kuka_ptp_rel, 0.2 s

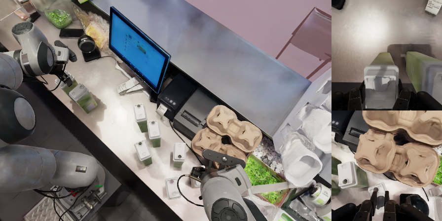R joints -91 62 132 -158 -60 118 54, 335 -73 299, 34 19 -92, 41 -91 -3, 17. L joints 35 -8 23 -146 5 137 53, 237 681 176, 0 0 -100, 1 -100 0, 53. Camera 155 -29 1106, 28 26 -92, 67 -74 0

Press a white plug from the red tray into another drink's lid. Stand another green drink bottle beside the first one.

R: PTP_REL {A1 8.60, A2 -4.18, A3 -4.43, A4 4.42, A5 -0.22, A6 3.34, A7 -4.04}
R: GRIP(0.1)
L: PTP_REL {A1 0.00, A2 0.14, A3 0.02, A4 0.06, A5 -0.07, A6 0.07, A7 0.08}
L: GRIP(13.1)
